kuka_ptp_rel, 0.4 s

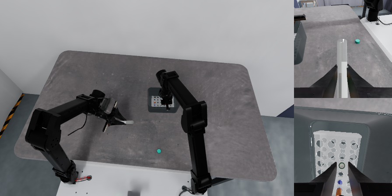R joints 22 133 117 -71 5 105, 437 -137 46, 6 -5 -100, -99 -12 -5, 20. L joints -14 99 58 -39 65 81, 260 75 115, -17 -90 -41, -98 19 -1, 16. Camera -113 -47 942, 54 2 -84, 7 -100 3

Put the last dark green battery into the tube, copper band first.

R: PTP_REL {A1 0.01, A2 -0.17, A3 -0.48, A4 0.43, A5 0.09, A6 0.02}
R: GRIP(0.0)
L: GRIP(0.0)
